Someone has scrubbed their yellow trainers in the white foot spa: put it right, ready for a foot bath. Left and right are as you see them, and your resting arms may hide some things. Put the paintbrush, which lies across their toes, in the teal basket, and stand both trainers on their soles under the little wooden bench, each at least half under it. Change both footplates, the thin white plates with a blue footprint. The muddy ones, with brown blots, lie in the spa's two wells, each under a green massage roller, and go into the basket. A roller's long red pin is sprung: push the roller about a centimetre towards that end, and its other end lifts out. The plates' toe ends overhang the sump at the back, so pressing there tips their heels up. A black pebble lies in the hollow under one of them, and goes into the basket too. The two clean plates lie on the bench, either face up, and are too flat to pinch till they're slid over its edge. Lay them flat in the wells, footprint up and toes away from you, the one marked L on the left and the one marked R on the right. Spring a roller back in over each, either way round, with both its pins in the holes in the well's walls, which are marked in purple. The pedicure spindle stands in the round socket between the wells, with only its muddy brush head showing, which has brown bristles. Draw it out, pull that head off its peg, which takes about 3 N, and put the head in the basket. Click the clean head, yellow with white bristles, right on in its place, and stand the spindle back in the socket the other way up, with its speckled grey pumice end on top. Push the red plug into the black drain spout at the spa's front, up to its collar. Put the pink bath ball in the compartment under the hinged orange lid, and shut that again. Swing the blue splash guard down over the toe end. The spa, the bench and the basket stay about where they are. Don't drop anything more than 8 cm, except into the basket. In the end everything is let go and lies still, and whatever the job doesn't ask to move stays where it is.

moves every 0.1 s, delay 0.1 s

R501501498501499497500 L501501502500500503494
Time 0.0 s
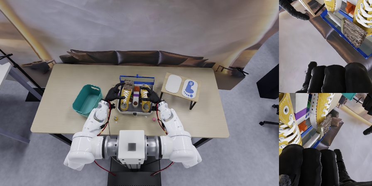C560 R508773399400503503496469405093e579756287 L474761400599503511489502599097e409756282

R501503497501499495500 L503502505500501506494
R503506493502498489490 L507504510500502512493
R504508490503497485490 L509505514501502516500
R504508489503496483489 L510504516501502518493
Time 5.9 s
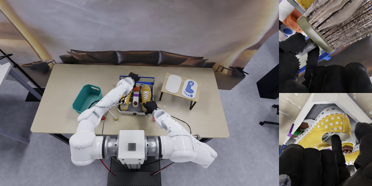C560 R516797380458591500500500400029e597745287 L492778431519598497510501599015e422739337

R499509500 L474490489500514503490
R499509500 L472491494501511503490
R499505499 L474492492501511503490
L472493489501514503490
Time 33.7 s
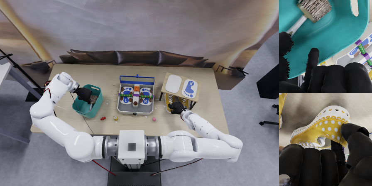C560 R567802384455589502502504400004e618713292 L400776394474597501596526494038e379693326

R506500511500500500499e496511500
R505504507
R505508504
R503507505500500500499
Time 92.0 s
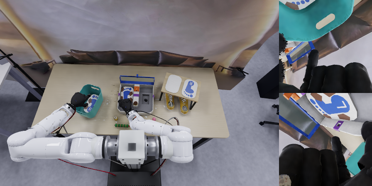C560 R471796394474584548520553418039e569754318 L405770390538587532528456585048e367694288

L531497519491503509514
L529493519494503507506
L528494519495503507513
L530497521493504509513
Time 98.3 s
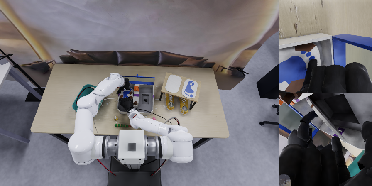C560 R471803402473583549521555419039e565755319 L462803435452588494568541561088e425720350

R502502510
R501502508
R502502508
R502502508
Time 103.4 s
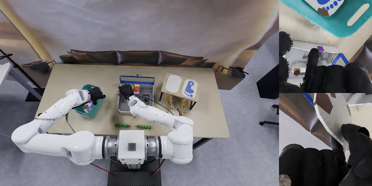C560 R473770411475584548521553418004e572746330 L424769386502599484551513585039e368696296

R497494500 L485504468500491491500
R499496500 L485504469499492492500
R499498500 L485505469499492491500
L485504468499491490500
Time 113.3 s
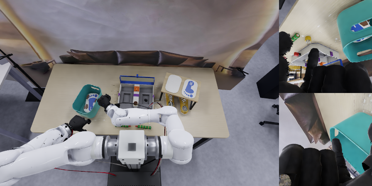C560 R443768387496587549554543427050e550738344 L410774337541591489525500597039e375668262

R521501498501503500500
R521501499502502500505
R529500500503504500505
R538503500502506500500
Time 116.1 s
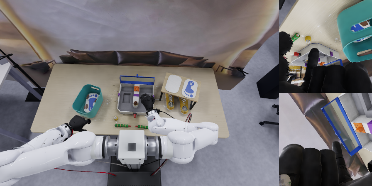C560 R521772392508578562515561422062e604730315 L410774337541591489525500597039e375668262

R523502500501503502500e509497482
R524502501501503502500e508498480
R531503500501505503500
R539504501502506503500
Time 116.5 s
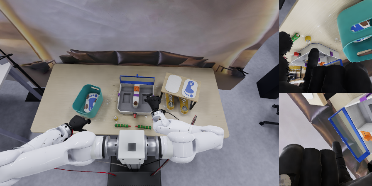C560 R532772393508577563508563423062e608727309 L410774337541591489525500597039e375668262

R523503501501503502500
R524503501501503501500e505497484
R531502502502504503500e506496481
R541505501501506503500
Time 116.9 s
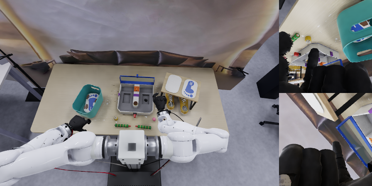C560 R543773393508576565501565424062e611724304 L410774337541591489525500597039e375668262

R525502501501504501500
R524502502502504501500
R530502503502505503500e503496486
R536504503502505502500e504495484
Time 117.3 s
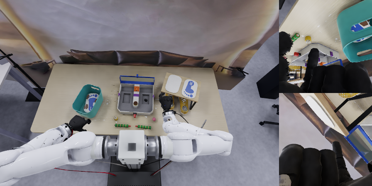C560 R555774395509575565494566425062e614721300 L410774337541591489525500597039e375668262

R522503501501503501500
R516503507
R514502513
R515501514501501500500e497508493
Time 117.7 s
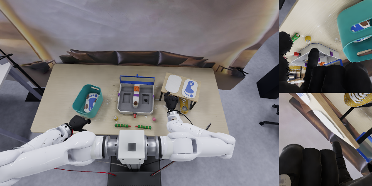C560 R563775397509575565490566426062e615720296 L410774337541591489525500597039e375668262

R512500512e496511491
R509502508
R507503507
R504502507
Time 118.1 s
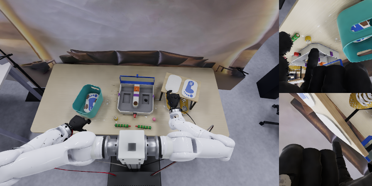C560 R567776401510574566490567426062e614722294 L410774337541591489525500597039e375668262

R503501508
R503499509e494512494
R503499509e493513492
R504502504
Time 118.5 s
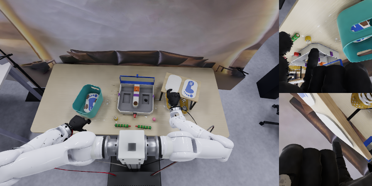C560 R568776404510574566490567426062e613725294 L410774337541591489525500597039e375668262

R502502501
R500501500
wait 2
R503502508500501500500 L507501504500499500500
R505503515 L514502508499498501500
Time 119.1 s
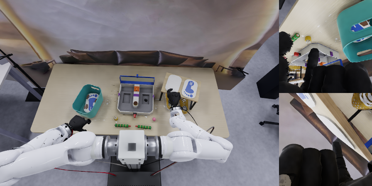C560 R569777405510574566489567426062e612727293 L410774338540591489525500597039e374669263

R507501519 L525501514498498502500
R507500519 L531501519498498502500
R507501518e491514502 L534500520499498502500
R505502513e491513499 L534501520499498502500
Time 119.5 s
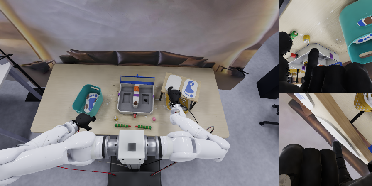C560 R571778412510575566489567426062e609730295 L419775343537592487521505598039e372673266

R505504507 L535501520499498502500
R503506504 L535501520498498502500
R501503503 L524499512
R501502502 L524499513500499501500
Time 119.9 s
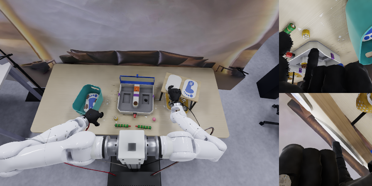C560 R572780414511574566489567427062e607734295 L431776351535593486517509598039e369681274

R500504501 L527502517498497503500
R500506501 L536501520498498502500
R500506500 L524499514
R501507499e496506496 L523499513499499501500
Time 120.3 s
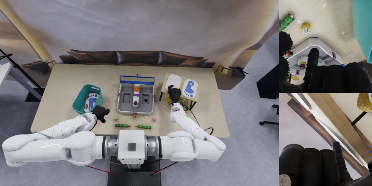C560 R572780415510573567489568427062e606735295 L441778357532594484513512598039e367691284

R501508498e495506496 L527502517498497502500
R501509498 L535501521499498502500
R501509498 L522500513
R501508497 L522500514499499501500
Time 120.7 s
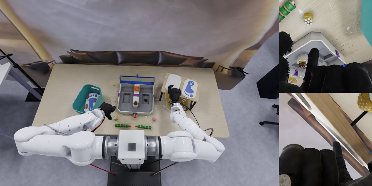C560 R572780416510573568489569428062e605736294 L451779363529594482509515598039e368700297

R501508497 L526503518498497503500
R501508497 L534501522499498503500
R501508497 L522500514e514521524
R500508494 L521500515499498501500e516521522
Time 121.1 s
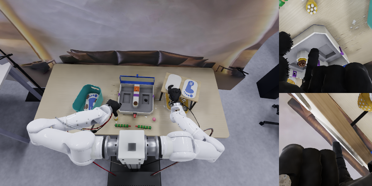C560 R572780416510573568489569428062e605736294 L460779370526595481506518598039e374709311

R498508491 L526504517497496502500
R497508490 L534502521498497502500
R498508492 L522500514
R497508490e498503491 L521501514500499502500
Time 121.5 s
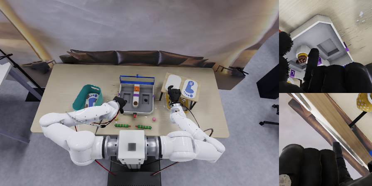C560 R572780414511573568489569428063e605736293 L470780376525594479501522598039e382717322

R496508487e498502489 L525505517499497503500
R495508485 L533504521500498503500
R497508489 L520503514e524513515
R497508489 L520504514500498503500e525514512
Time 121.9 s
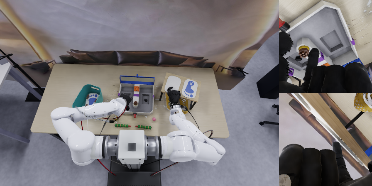C560 R571780411511573568489569428063e605736290 L479782382522595478498523597039e393721333

R496508487 L525508516500497503500
R495508485 L533507520501498503500
R497508488e498502490 L519505514
R497508488e497503489 L519505514502499503500
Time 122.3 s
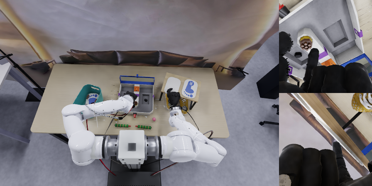C560 R570780407511573568489569428063e606735288 L489784389518596479494522597039e404726339

R496508487 L523509518503498504500e533513508
R495508485 L529511520503498504500e540516507
R496508489 L518509511
R497507490 L518509513503499503500
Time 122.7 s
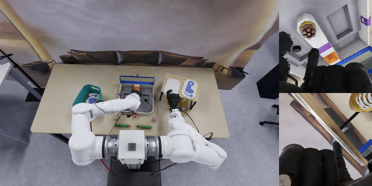C560 R568780404511573568489569428063e606736285 L498787396514598483491519598039e417729343

R497506489e497502489 L522512519506499505500
R496505487e496502487 L527515520506500505500e540512500
R498505490 L516510513504500503500e525512496
R499502495 L515512510503499502500
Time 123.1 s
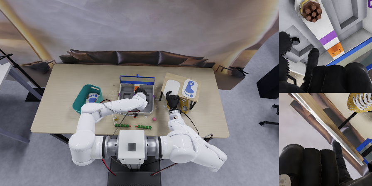C560 R567780401511573568489568428063e605736282 L506791403508599490490511599039e429732345

R500499497 L516511514504499503500
R500498498 L517511512504500504500
R500497499e497502494 L512509510504500503500
R500496500e496504493 L510508508503500502500e518508493
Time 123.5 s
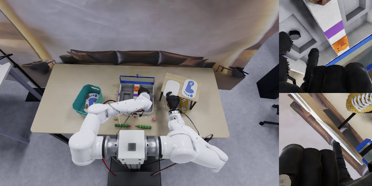C560 R567780400511574566489567427063e606735281 L512795408504600495489505599039e438734344

R500496500 L507506506e514508492
R500497500 L506506503501499501500
L505504504
L506503504502500501500
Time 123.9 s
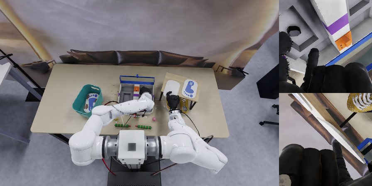C560 R567779400511574566489567427063e605736280 L514797411502600498488502599039e443736342

L506504504
L506504504501500502500
Re496504496 L504503503
Re496504496 L502501502e504505495
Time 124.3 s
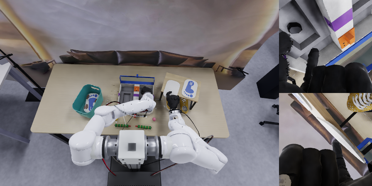C560 R567779400511574566489567427063e605736279 L517799412501600499488501599039e447736342

Le501505495
L500502498
hold
hold
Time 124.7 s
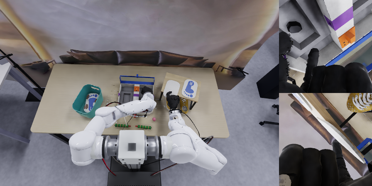C560 R567779399511574566489567427063e604736279 L517799413500600500488500599039e448737341

hold
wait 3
L501502500501503500500
L501505500501505500500
L500512500500510500500
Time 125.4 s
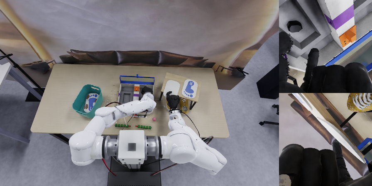C560 R567778400511574566489567427063e604737278 L517799413500600501491499600039e448737341

L500517500499515500500
L498519500499511500500
L498517500500505500500
L499515499500503500500
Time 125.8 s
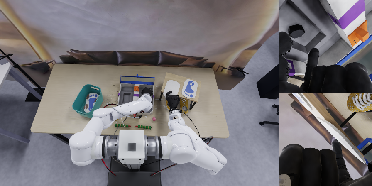C560 R567779399511574566489567427063e604737278 L517805413500600501506499600039e444739339

L500513499499503501500
L500511499
L500509499
L500509499
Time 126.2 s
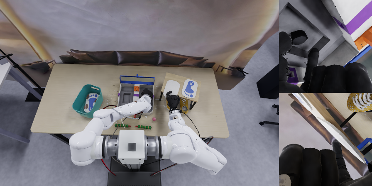C560 R567779399511574566489567427063e604737278 L517809413500600500509500600039e445740338

L500508499
L500507499
L500507499
L500504499
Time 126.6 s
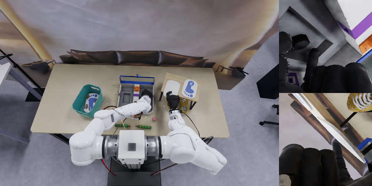C560 R567779399511574566489567427063e604737278 L517812413500600500509500600039e446741338

L500502499
L501501499500500500462
L501501499500500500462
L500501499500500500483
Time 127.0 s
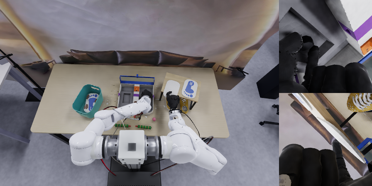C560 R567779399511574566489567427063e604736278 L517812413500600500509500600021e446741337

L500501500500500500483
L500501500500500500483
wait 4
R496500492 L499492499
R493499484 L499483499
R491498474500499503500 L500470502
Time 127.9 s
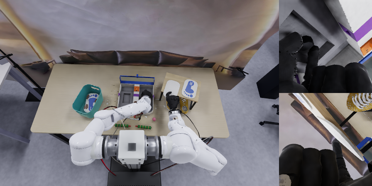C560 R566778398511574566489567427063e604736277 L517812412499600499509501600021e445741338

R489496468501498505500 L500462503
R492497474501499504500e497494477 L500469503
R497497483502498507500e494498478 L491472502
R501494488503497511500 L480472499
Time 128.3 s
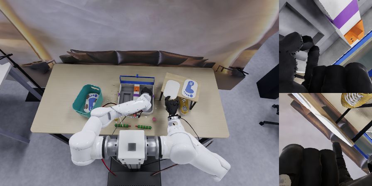C560 R563776388504573568486568428063e605732270 L516801412499600499509501600021e439738341

R503494490503496510500 L477470501
R502494492503496510495 L476471500
R504494494503496510495e496498488 L473473498
R505495495503497510500e494500488 L470475498
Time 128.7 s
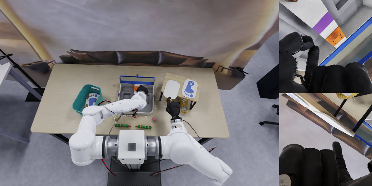C560 R563773384488569571480568430062e604730265 L506792410499600499509501600021e428735342

R505498497502499506500 L482482499
R504498497502498506500 L481481499
R504496497503497509500 L476478497
R506495497503497510500 L469475498
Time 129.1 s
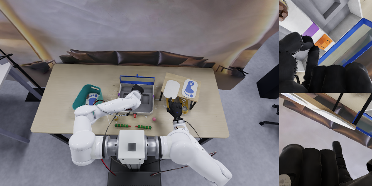C560 R563771383476564573475568432061e603730262 L496785408499600499509501600021e417733341

R505498498502498507500 L481481499
R505498498502498506494 L480482499
R504496498503497509494 L474480497
R505495498503497510500 L468478499e470493487
